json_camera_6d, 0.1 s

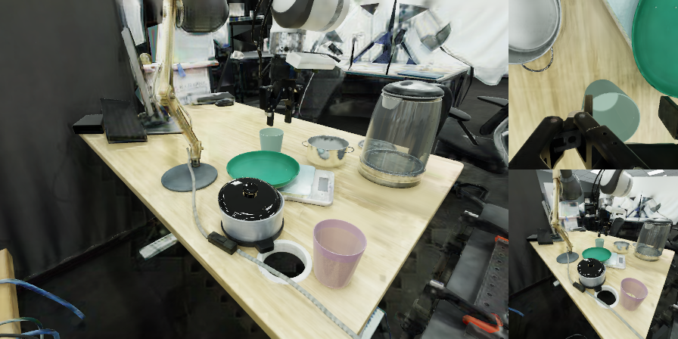R 70 -134 691, -5 90 43, -79 23 -58, 66. Camera 340, -1 -88 -48
{"arm": {"position": [0.070, -0.134, 0.691], "rotation": [0.617, 0.366, -0.697, -0.785, 0.226, -0.577], "gripper": 0.066}}

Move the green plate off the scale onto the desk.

{"arm": {"position": [0.101, -0.100, 0.650], "rotation": [0.554, 0.394, -0.734, -0.816, 0.079, -0.573], "gripper": 0.026}}
